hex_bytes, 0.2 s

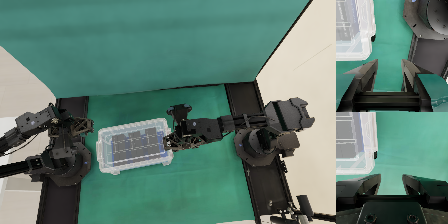R 51 749 172, 2 100 0, 98 -2 18, 34. L -361 748 218, -2 100 -3, -98 -2 -19, 33. Camera 985, -1 92 39, 100 1 0

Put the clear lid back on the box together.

7FF8067F68008008008027FD7FB7FE800800800817
